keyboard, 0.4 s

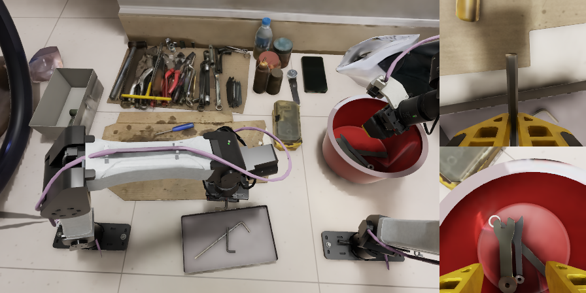R 379 547 348, -26 91 33, 78 0 62, 49. L 4 637 187, 1 100 1, 100 -1 -5, 6. Camera 722, -2 89 46, 100 2 0

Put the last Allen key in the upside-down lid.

L> d34 f9 s46 e2 x6
